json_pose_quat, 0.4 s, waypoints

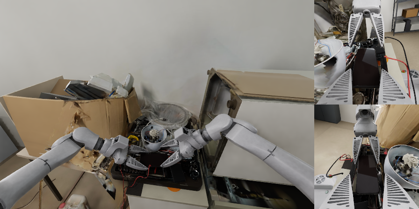R 493 -3 103, 13 71 -69, 99 -2 17, 92. L 497 89 64, 10 -82 -56, -99 0 -17, 78. Base. Camera 46 31 644, 88 0 -48, 0 -100 1
{"right": {"position": [0.493, -0.003, 0.103], "rotation": [0.214, -0.632, -0.667, -0.330], "gripper": 0.092}, "left": {"position": [0.497, 0.089, 0.064], "rotation": [0.273, 0.596, -0.651, 0.382], "gripper": 0.078}, "base": [0.000, 0.000, 0.000]}

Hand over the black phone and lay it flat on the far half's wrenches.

{"right": {"position": [0.476, -0.043, 0.133], "rotation": [0.203, -0.720, -0.579, -0.322], "gripper": 0.093}, "left": {"position": [0.498, 0.096, 0.072], "rotation": [0.275, 0.602, -0.643, 0.386], "gripper": 0.069}, "base": [0.000, 0.000, -0.001]}
